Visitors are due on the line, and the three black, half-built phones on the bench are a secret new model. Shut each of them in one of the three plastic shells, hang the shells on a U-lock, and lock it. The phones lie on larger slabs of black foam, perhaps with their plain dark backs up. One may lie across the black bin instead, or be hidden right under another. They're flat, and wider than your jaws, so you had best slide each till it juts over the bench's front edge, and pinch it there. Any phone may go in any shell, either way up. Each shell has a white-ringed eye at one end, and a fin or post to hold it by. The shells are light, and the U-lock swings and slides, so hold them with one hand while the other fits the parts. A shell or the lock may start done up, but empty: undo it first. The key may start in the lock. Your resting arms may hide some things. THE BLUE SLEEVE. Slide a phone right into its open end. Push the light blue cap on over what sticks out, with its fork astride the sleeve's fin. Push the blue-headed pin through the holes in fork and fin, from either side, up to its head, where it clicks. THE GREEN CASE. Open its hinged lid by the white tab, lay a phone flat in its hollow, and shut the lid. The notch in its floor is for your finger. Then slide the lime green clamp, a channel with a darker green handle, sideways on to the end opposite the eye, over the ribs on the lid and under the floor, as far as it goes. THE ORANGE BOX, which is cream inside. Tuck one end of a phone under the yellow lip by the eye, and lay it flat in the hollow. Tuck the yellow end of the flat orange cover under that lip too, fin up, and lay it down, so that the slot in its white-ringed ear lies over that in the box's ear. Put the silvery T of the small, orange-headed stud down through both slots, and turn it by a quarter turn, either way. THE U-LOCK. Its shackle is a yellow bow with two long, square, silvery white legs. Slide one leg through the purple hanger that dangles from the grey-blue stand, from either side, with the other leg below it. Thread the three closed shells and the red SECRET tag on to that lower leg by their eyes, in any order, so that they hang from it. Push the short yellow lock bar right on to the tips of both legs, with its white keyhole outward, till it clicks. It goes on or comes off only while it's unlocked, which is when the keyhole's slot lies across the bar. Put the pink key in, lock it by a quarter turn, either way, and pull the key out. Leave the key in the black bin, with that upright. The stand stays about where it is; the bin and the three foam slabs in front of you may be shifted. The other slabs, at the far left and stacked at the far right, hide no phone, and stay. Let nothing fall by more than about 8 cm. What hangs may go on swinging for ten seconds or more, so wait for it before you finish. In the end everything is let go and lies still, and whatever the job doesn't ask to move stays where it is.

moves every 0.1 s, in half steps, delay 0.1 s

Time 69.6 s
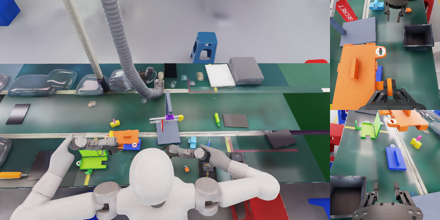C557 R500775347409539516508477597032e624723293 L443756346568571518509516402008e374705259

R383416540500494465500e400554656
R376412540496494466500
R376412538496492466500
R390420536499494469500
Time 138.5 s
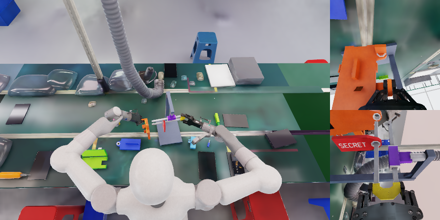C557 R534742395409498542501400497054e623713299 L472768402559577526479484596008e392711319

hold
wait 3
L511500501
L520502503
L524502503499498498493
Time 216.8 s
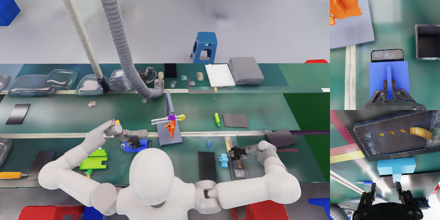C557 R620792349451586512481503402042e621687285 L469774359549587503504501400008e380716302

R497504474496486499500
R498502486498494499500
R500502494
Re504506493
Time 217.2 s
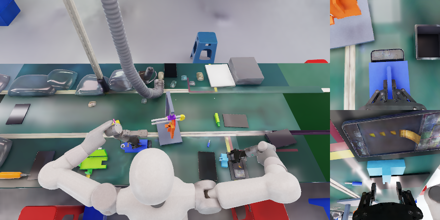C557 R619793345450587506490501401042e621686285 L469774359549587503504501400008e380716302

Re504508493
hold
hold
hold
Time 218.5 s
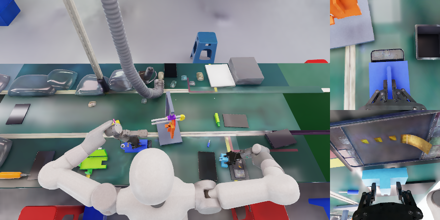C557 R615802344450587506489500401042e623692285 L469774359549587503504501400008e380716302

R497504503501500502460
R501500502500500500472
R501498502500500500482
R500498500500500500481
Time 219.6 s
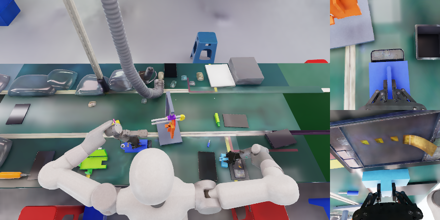C557 R614802345449586506489500401020e623692284 L469774359549587503504501400008e380716302

R496454499
R491444496
R474450489502504499490
R457460481502508501490
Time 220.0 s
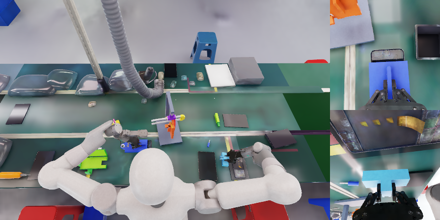C557 R612794344449586506488500401020e621684283 L469774359549587503504501400008e380716302

R427458465501514504490e473438456
R407454458501518504490e471444427
R394448458504516505490
R391446461504516505490
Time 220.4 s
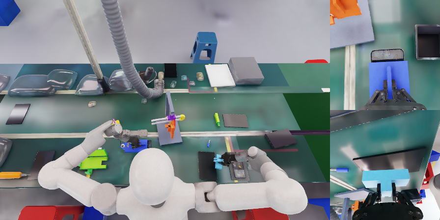C557 R597786336449585511477499403020e615674273 L469774359549587503504501400008e380716302

R390452480506510507490
R389458499509506508490e507562410
R390470515506498507490
R386480529506490505490
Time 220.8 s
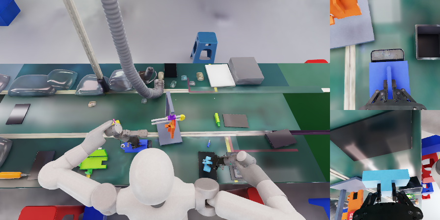C557 R576778332448584516470499405020e617683253 L469774359549587503504501400008e380716302

R374488541504484505490
R365490545504482505490
R367490543504482505490
R372490541501482504490
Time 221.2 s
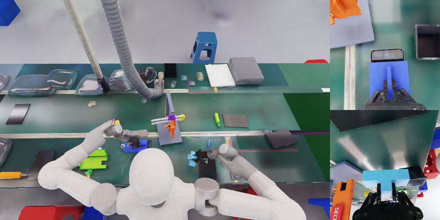C557 R554777339445583513477500403020e623694263 L469774359549587503504501400008e380716302

R385492540503482503490
R388490537502484508490
R380488539502484506490
R365486545502482506490
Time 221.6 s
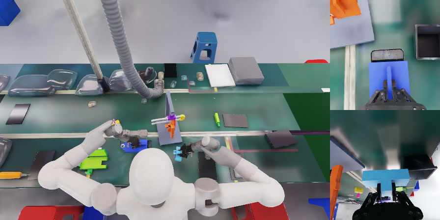C557 R528776348443582506489500401020e624720290 L469774359549587503504501400008e380716302

R365486543502482508490e421580637
R376488540502484506490
R403492532501488502490
R422492525501490502490
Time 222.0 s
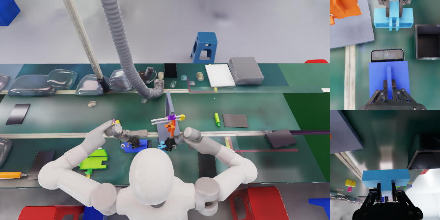C557 R503775356440580500500500400020e610736315 L469774359549587503504501400008e380716302

R449494519502492501490e470474546
R468496511e486464531
R491498511
R497496503
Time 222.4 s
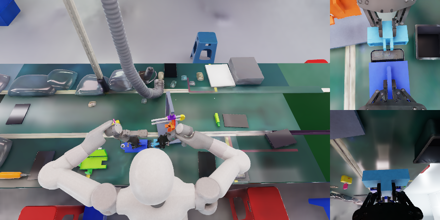C557 R494774359440580498504501400020e603734324 L469774359549587503504501400008e380716302

hold
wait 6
R490502501
R482502503498500501490
R479502500
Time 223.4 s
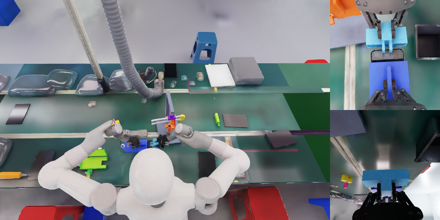C557 R493774360440580499504502400020e603733325 L469774359549587503504501400008e380716302

R479502500e494476514
R483500499e498468513
R491500505
R492496502
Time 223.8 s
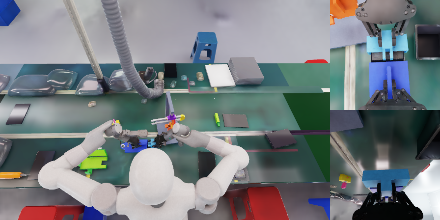C557 R489774360439579498504500400020e600730328 L469774359549587503504501400008e380716302

R494494500499500498490
R496494501501500496490e496460514
R494494500501500496490e496454516
R495496506503500489490
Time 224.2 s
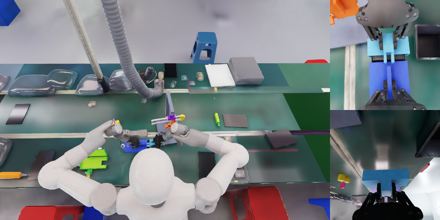C557 R487773359440580497505500400020e599726331 L469774359549587503504501400008e380716302

R490498501500500487490
R485498498501498489490
R487498500501500489490e475466522
R492498500500500494490e485470513
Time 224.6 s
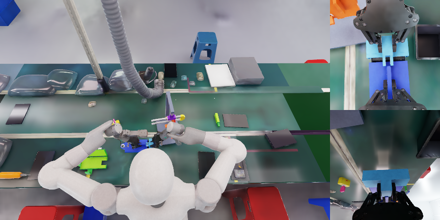C557 R485773359447585498505500400020e595722334 L469774359549587503504501400008e380716302

hold
hold
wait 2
R494502500501500496490
R489504497502500491490
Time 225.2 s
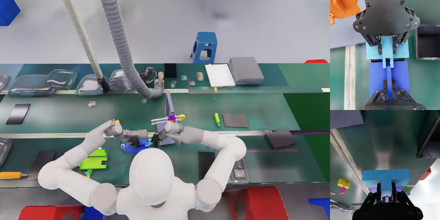C557 R485773360449586498505500400020e594719336 L469774359549587503504501400008e380716302

R485502498501500498490
R483500499500500506490e499484502
R485500498498500509490e504482499
R490500501500500506490
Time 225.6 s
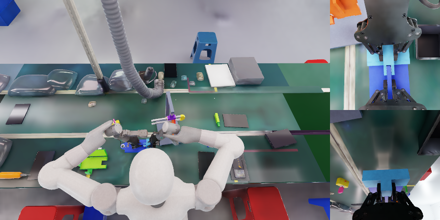C557 R481773359449586498505500400020e591717338 L469774359549587503504501400008e380716302

R494500500
hold
hold
hold
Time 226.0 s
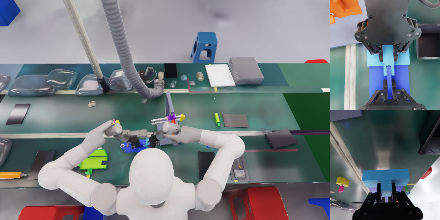C557 R481773359448585498504500400020e591717337 L469775359549587503504501400008e380716302

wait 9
R498498499500500500517
R498498499500500500517
R498500499500498500514
hold
R502502501
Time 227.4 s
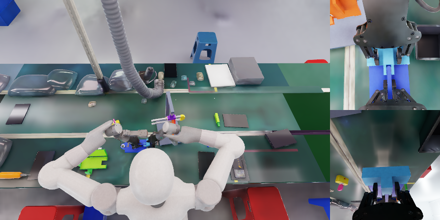C557 R480773359447585498505500400035e591717337 L469774359549587503504501400008e380716302

hold
hold
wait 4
R508488500
R515478500
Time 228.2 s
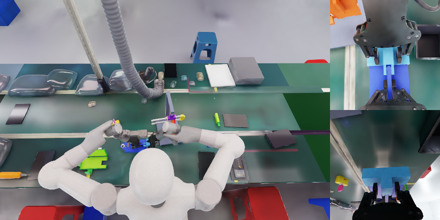C557 R480773359447585497505500400036e591716337 L469774359549587503504501400008e380716302

R526462503
R530452502499502502500e530456481
R532456503491508511500e542468471
R537466504484512517500
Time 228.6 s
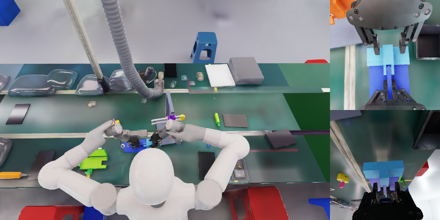C557 R485765359445584496504498400036e596712334 L469774359549587503504501400008e380716302

R544474500470520527500 L496498509502496499493
R547474497459528537500 L492496521504492499493
R555478496453530541500 L480494545510480497493
R556478498454530543500 L471492565513470496493
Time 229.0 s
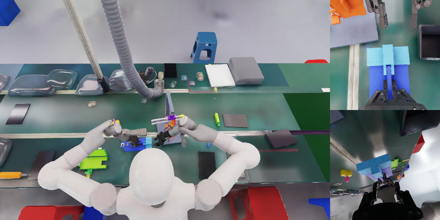C557 R493758358427567487493473404036e608715323 L468773363549587508508504400008e380716301

R558478500454532543500 L458488585517462495493
R558480500452532541500 L452484601521456492493
R558482500452532541500 L453484597521456492493
R558482500452530541500 L458488585517462495493
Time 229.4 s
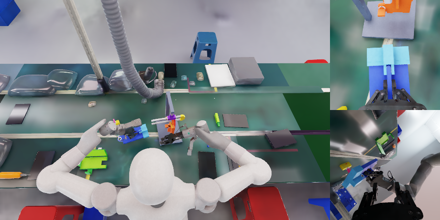C557 R504752357407535487488439422036e619719308 L460770382547581534537517409008e379718298

R560484497451530539500 L469492565513470496493
R560484497451530539500 L476494553512476497493e503524503
R559484495452530541500 L487498533508486498493e503522503
R557484496452530541500 L492500521503490497493
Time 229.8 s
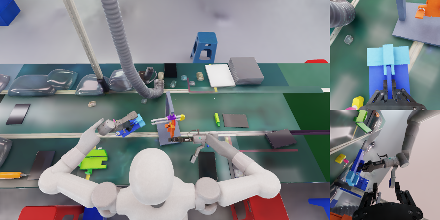C557 R516746357400502501498413450036e624719294 L453768395540575552555525421008e379721298

R557492496453530539500 L496502509
R557498496453530539500
R558510498453532541500
R556520500455534540500
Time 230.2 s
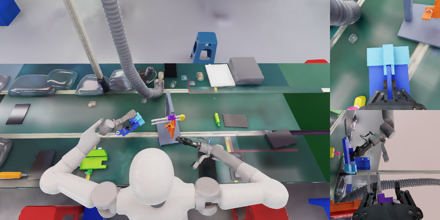C557 R528742357407475527520404480036e626715284 L452768397539574554558525423008e379723298

R556538500455534540500
R557550502455536540500
R556564507455536540500
R554570505457536539500
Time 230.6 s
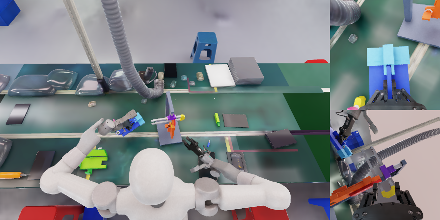C557 R541749359429463560547412501036e627715282 L452768397539574554558525423008e379723298

R554572505457538539500
R554570505457538539500
R554570505457538539500
R554568505458538541500e497540482
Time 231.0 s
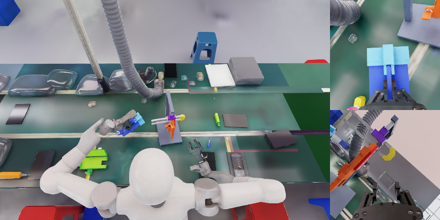C557 R554763362461469587572431507036e626722284 L452768397539574554558525423008e379723298

R555568503458538541500
R556572500458538541500
R555570503458538541500
R556566505460538541500
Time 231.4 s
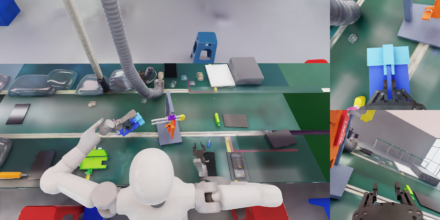C557 R565775364492488599589454502036e625728281 L452768397539574554558525423008e379723298

R552560506462538540500 Le498488501
R552558508462538540500 Le498488501
R547550511466534539500 L498496501
R545544512469532536500e503490495
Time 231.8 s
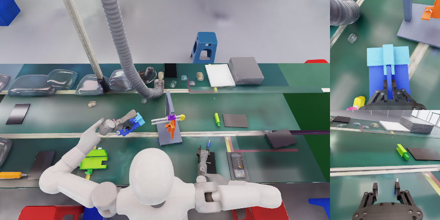C557 R579793365523525594597484481036e625729281 L452768397539574554558525423008e379722298

R537532512477526528500e502492493
R529528506481520520500
R520520505486514515500
R515508508493508510500
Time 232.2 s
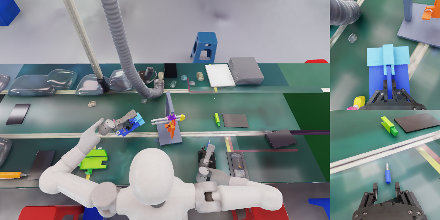C557 R586801365532546583594497465036e625728280 L452768397539575554558525423008e379722298

R507502504497504505500
R503496503
hold
hold
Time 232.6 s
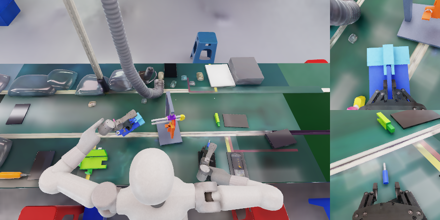C557 R588802366533550580592500461036e625727281 L452768397539574554558525423008e379721298

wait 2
R503504510500498500500
R507510517
R511514524499496498500
R513518530
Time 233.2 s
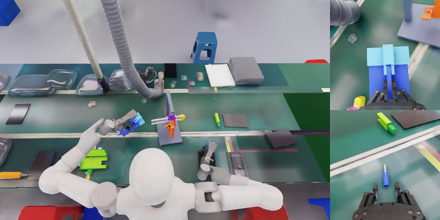C557 R588803369532550580593500463036e625727281 L452768397539574554558525423008e379721298

R515516529
R512514526
R508512521
R507510517
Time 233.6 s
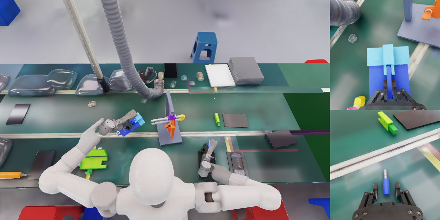C557 R591806373532550580593500464036e625729282 L452768397539574554558525423008e379721298

R503506510500498500464
R501502504500498500464
R500500500500500500477
R502500499500500500489
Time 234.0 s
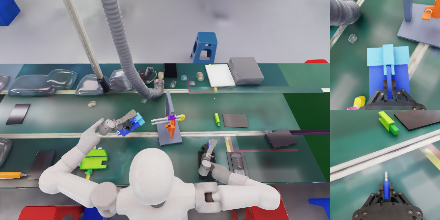C557 R591807376531550581593500464012e625730282 L452768397539574554558525423008e379721298

R502500499500500500489
R502500499500500500489
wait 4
R500486500
R500474500
R496458501502498499490
R492450500500496500490
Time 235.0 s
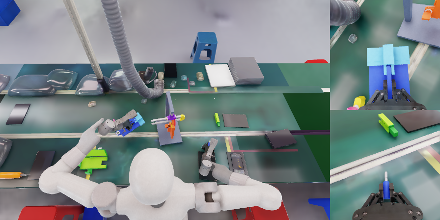C557 R591804375531550581593500464012e625727282 L452768397539574554558525423008e379721298

R475458499500488500490
R460466499501480502490
R432476495499468504490
R412478492499458504490
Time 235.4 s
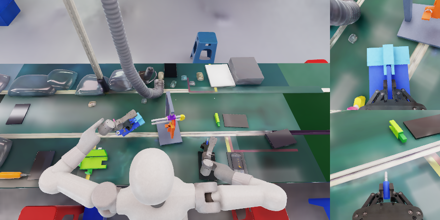C557 R584796375520551584597502475012e626720281 L452768397539574554558525423008e379721298

R388480487497448505490
R374478482497442505490
R368472484498438507490
R367470487498438507490
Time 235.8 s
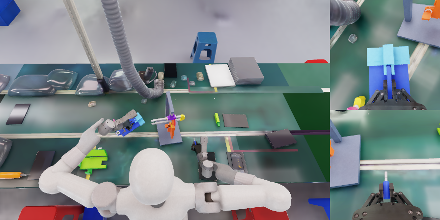C557 R559792372484553583599506515012e627714280 L452768397539574554558525423008e379721298

R374470489500442506490
R374470491502444506490
R388470501506456505490
R395468510507468504490
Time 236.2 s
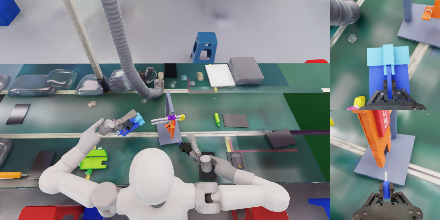C557 R532787369449552568583510555012e626719282 L452768397539574554558525423008e379721298

R395468520511482501490e469628523
R394464529515492502490e451646531
R383464534518502503490
R372460541523506500490
